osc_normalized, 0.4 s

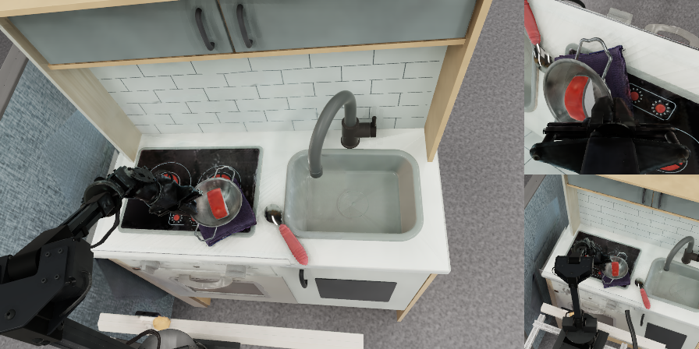R 260 34 124, 12 -35 -93, -32 87 -37, 6. Camera 8 -251 764, 44 22 -87, 13 -97 -19

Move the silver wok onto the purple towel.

[-0.002, -0.021, -0.049, 0.000, 0.000, 0.000, 1.00]
